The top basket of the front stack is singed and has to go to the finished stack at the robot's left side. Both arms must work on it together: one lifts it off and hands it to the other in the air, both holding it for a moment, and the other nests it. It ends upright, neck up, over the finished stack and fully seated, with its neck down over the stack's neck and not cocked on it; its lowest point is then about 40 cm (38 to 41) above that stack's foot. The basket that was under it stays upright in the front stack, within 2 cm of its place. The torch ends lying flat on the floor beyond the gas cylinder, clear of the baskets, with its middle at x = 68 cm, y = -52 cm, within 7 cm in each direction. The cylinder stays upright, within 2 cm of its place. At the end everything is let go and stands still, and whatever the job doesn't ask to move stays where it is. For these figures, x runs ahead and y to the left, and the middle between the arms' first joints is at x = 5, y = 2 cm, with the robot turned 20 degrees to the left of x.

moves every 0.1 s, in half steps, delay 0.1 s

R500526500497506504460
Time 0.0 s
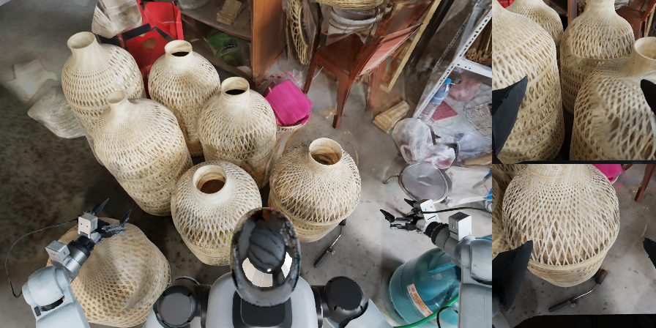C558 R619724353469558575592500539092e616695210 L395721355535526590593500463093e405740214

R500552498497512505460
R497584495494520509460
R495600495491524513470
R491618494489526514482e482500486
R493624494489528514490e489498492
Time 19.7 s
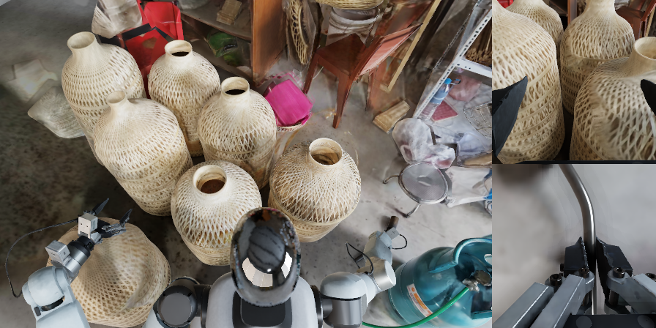C558 R688901374546585527551500414012e612775302 L395721355535526590593500463093e405740214

R498502498500500500528
R496504497500500500511
R496504499
R498504498
R500502498
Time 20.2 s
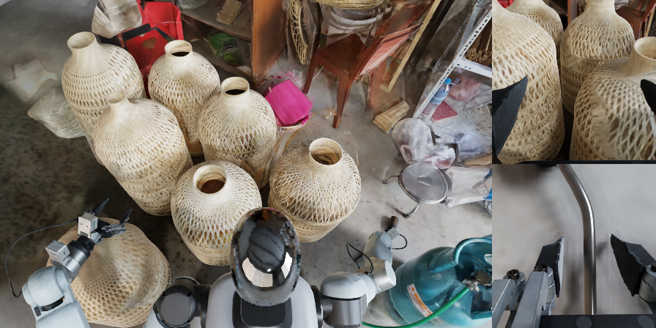C558 R689901374546585527551500414041e612775301 L395721355535526590593500463093e405740214

hold
R492486498
R485472493
R475454491
R467442493
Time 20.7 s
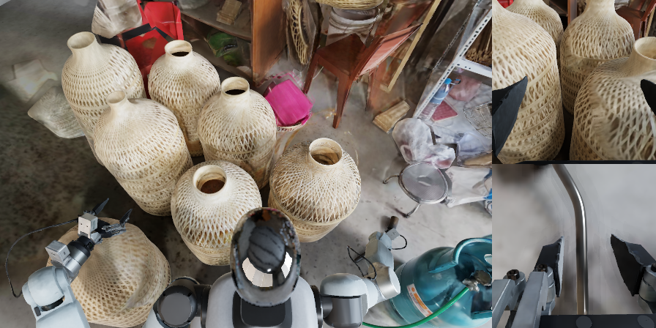C558 R687898371547585526550499414041e615775294 L395721355535526590593500463093e405740214

R464438497
R466440497
R480462500
R491486504
hold
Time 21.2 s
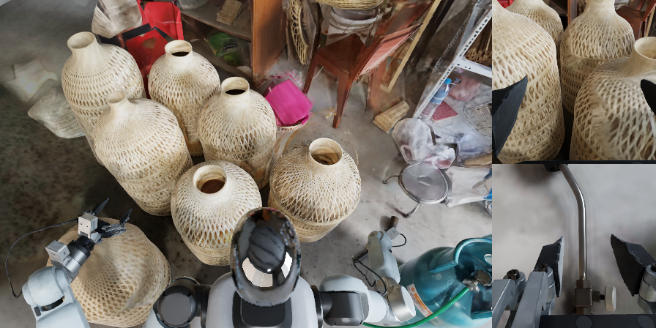C558 R681886370546584527551500414041e621773277 L395721355535526590593500463093e405740214

hold
R505492505502498500500e504496499
R521464527506494499500e516484499
R543422560515490495500e533468500
R561376592524486491500e547450499
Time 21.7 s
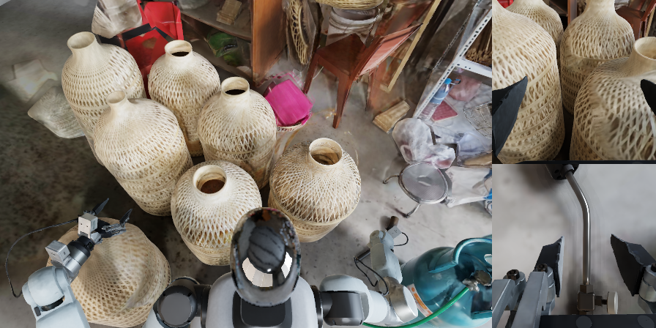C558 R685879375546583533555503416041e624768277 L395721355535526590593500463093e405740214

R566334617531478488500e557434499
R559294634534470484500e564416499
R545258644536464483500e568398497
R515230646538458481500e566382497
R480210639537450481500e560368496
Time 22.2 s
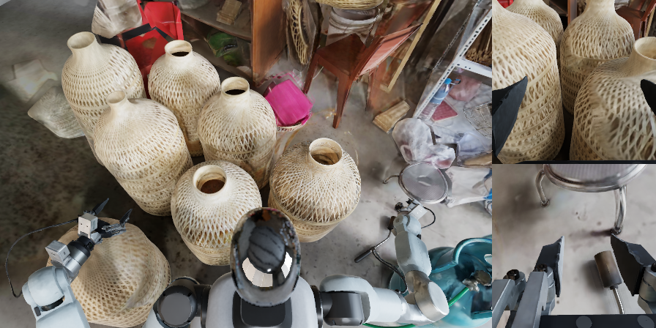C558 R698826408541561567576518438041e638746276 L395721355535526590593500463093e405740214

R436204626533444480500e552354494
R394206603529440479500e540342494
R350222578523434476500e526334491
R314252550515432476500e510330492
R290288519509432477500e492334490
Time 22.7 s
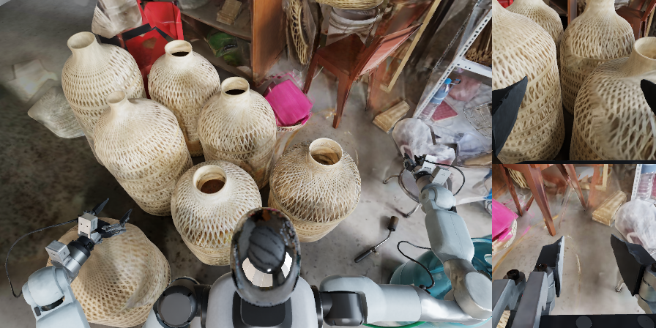C558 R669754432504538592599510491041e647707275 L395721355535526590593500463093e405740214

R270328488502432478500e477338491
R268370457496434479500e461342490
R275410434489436482500e449350492
R292444417483442482500e438362494
R315472406481448482500e432376492
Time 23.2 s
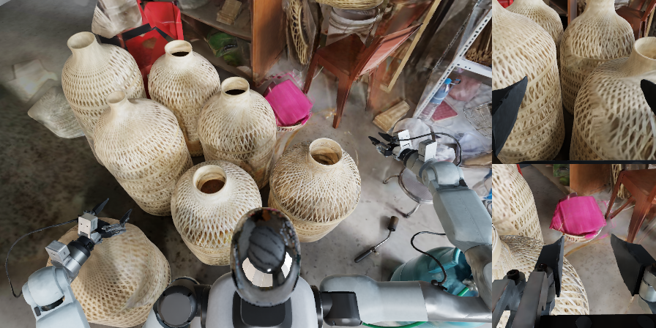C558 R612722421459545580588496547041e638670272 L395721355535526590593500463093e405740214

R337490400479454483500e430392492
R363506399478462487500e432410494
R392510409480468490500e436426493
R418514422484476491500e446444495
R444512442487484493500e460460496
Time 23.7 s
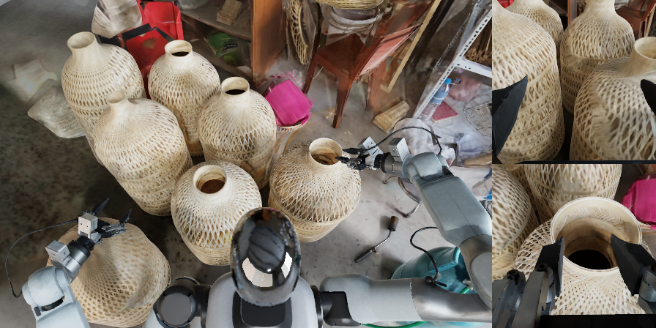C558 R582722400444560556569498572041e624648271 L395721355535526590593500463093e405740214

R467508463493490496500e476478497
R489504485e490492500
R497502495
hold
hold
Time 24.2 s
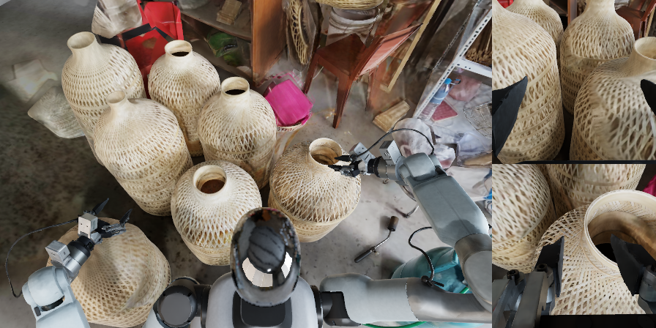C558 R576723393442564550565499576041e619644272 L395721355535526590593500463093e405740214

hold
R490512508
R482528519
R468548528498500502500
R461558533
R459562532
R459562531
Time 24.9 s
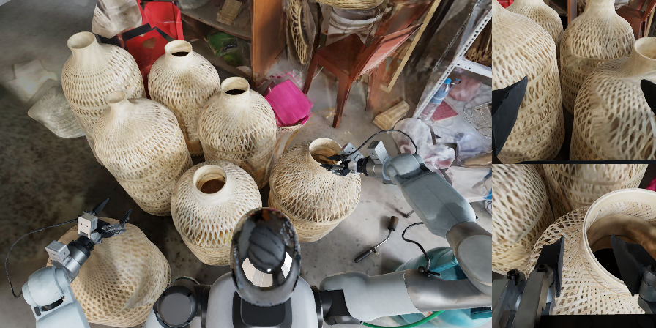C558 R569734401442564550565500576041e620645281 L395721355535526590593500463093e405740214

R466554526
R472546519
R481532514
R486522509
R493510505
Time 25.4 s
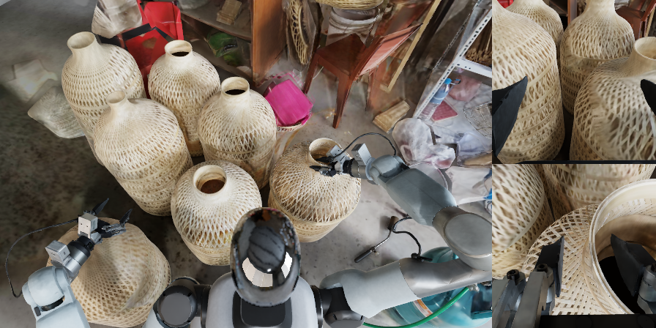C558 R564744405442564550565500576041e621647291 L395721355535526590593500463093e405740214

R497504504
hold
hold
hold
hold
R500498502500502500460
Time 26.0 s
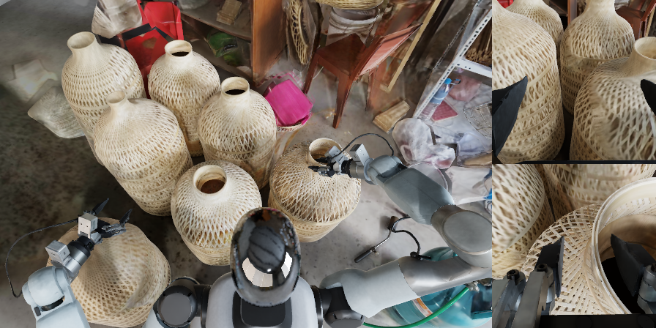C558 R563745405442564549565500576041e621647292 L395721355535526590593500463093e405740214

R500498500500502500460
R498500498500500500468
R498502498500500500488
R498502498498500500489
R498502498498500500489
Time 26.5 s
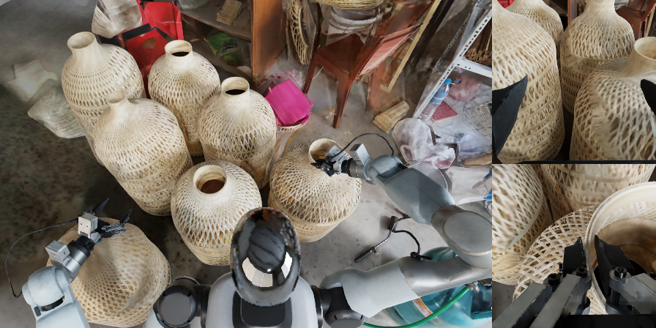C558 R563744406442564550566500576011e621647292 L395721355535526590593500463093e405740214

R500502498498500500489
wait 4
R500488498
R500476500
R500450502
R501428506
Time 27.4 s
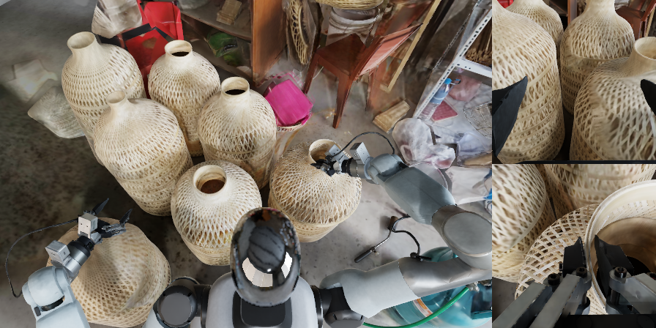C558 R562741404442566548565502576011e619646290 L395721355535526590593500463093e405740214

R502398511
R504380511506500501490
R505366515508500500490
R505364513506502499490
R504362513506502499490
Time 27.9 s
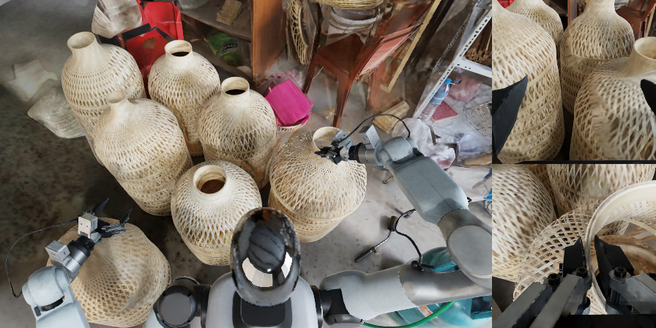C558 R562716404441566547565503576011e614640282 L395721355535526590593500463093e405740214

R505362513506500499490
R504364511506500499490
R500362510508500500490
R476370499508496500490
R455378491506494499490
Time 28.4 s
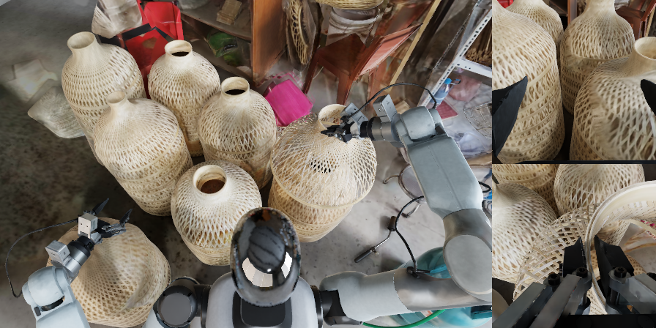C558 R560686403440565547564503577011e606634277 L395721355535526590593500463093e405740214

R426408475506488499490e442468486
R409434467506484499490e440470484
R400468459505482497490
R395486456504480499490
R391492454504480499490
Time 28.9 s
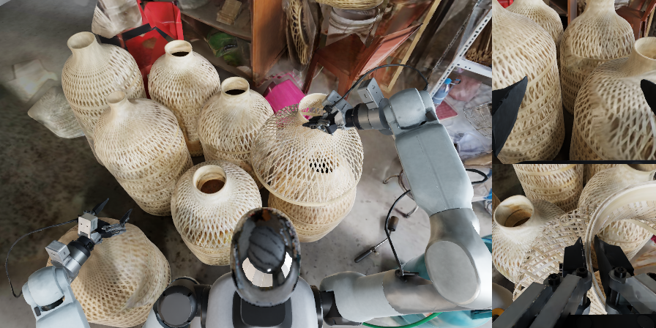C558 R540673395435565540554502584011e595629275 L395721355535526590593500463093e405740214

R393494454504480499490e459484490
R408492461504484499490e461486492
R423496468502486498490
R443494478502490500490
R455494483502492500490
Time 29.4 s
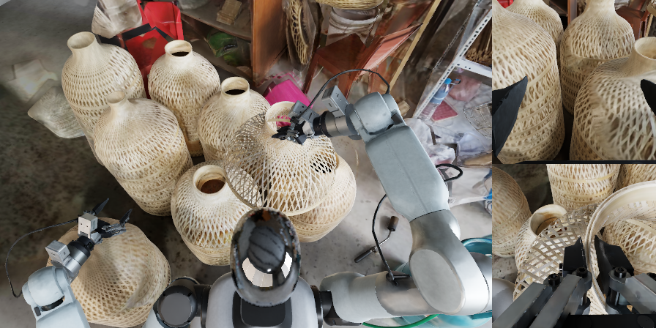C558 R515673384430565530540502592011e588626273 L395721355535526590593500463093e405740214

R477494493
R492494500
R499494504
R499494504
R500494502
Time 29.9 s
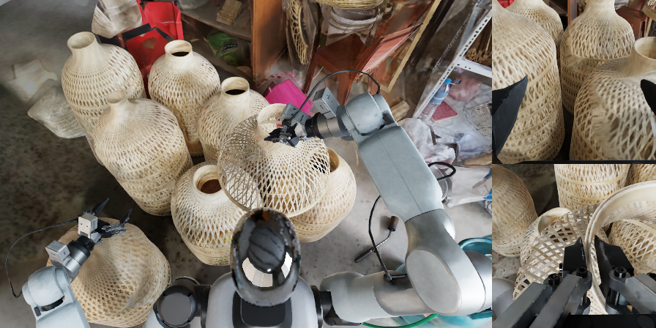C558 R513673383429565529539501592011e587625274 L395721355535526590593500463093e404740214

R500494502
R500496502
R500496502
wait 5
L502498502e497500504
L510496510500506498500e488500510
L520490522503512495500e473500523
L530484533504518491500e460498535
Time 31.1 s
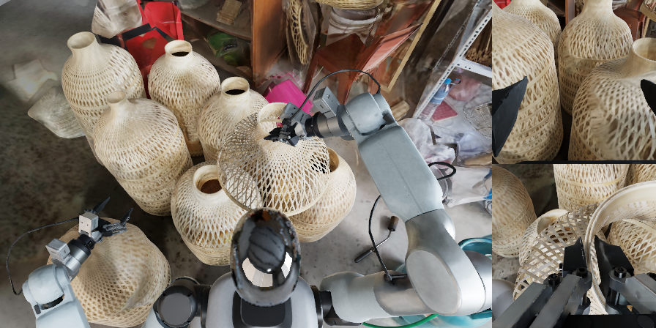C558 R512672383429564529539501592011e587625274 L397720357539525589591499460093e401740217

L539478540504522489500e450496547
L548474546502526488500e441492560
L557470552503530486500e435488571
L564464556503534486500e430480584
L572462557500536488500e428472596
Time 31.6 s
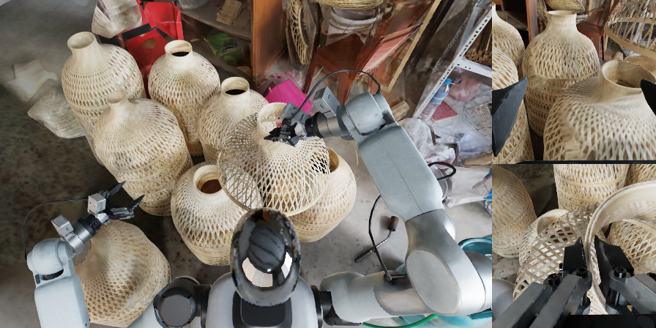C558 R512672383429564529539501592011e587625274 L411713369563517576578491438093e387736233

L578458561498538489500e430462606
L584456560496538489500e434450615
L586454558493538493500e443436619
L591454555493538496500e452422625
L593450555490536498500e464410627
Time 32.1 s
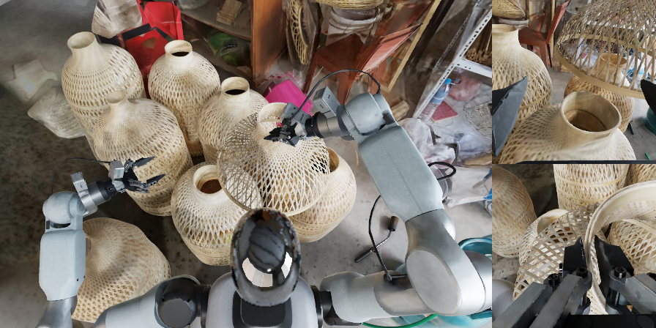C558 R512672383429564529539501592011e587625274 L432702382584513552554483417093e372725258

L591452553489534502500e479398626
L592452551489530506500e494388623
L592454549488526510500e511380617
L589452546489522514500e528368604
L585450544493518517500e545364593
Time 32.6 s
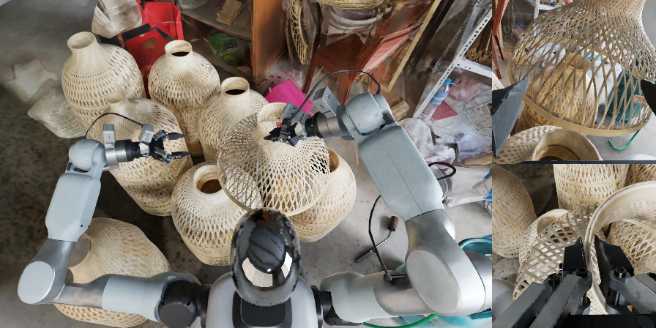C558 R512672383429564529539501592011e587625274 L460688394595523522527475407093e372694291

L581452543492514519500e559364581
L580452541496510522500e574366568
L576448540500506522500e585370554
L571448535502504523500e594378539
L565446531503500525500e601386526
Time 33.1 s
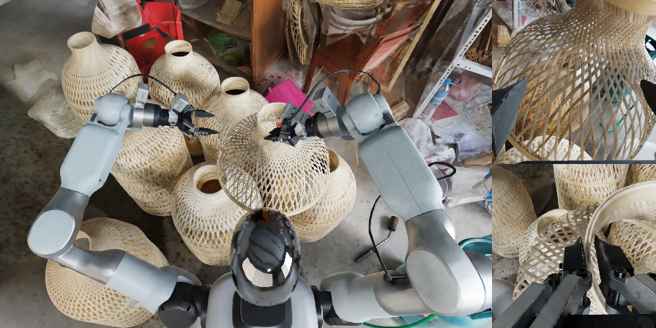C558 R512672383429564529539501592011e587625274 L480677403592539511522476406093e387664307

L564444527507498524500e603398515
L561442522510498522500e605408505
L556446517510498522500e604422499
L552446515512496521500e600434492
L549448510513496519500e591446486
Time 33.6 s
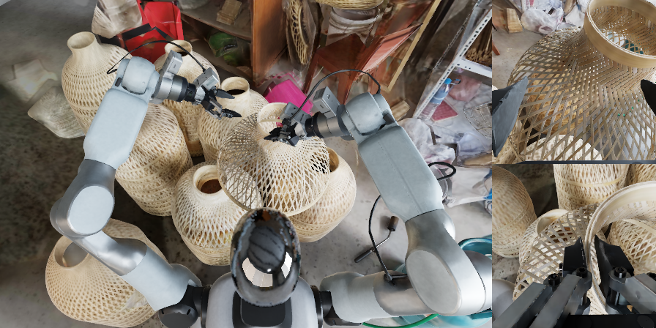C558 R512672383429564529539501592011e587625274 L497664408582556515526486405093e413640310

L544454505513498517500e580456486
L538462504511498515500e570466488
L530468502508498510500e556476487
L522476500507498507500e541484490
L510486502505498505500e522490492
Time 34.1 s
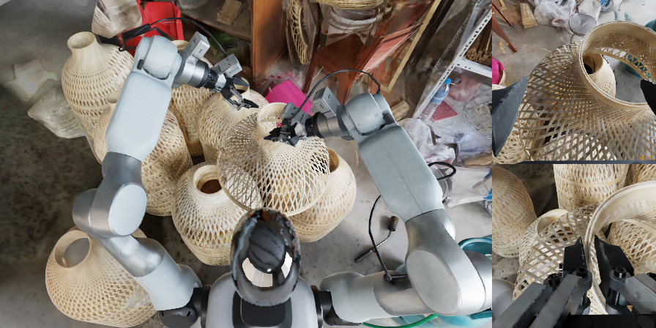C558 R512672383429564529539501592011e587625274 L507655408574564522529499404093e431630307

L504492501e509496498
hold
hold
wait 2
L511510504500500500460
L523522507500500500460
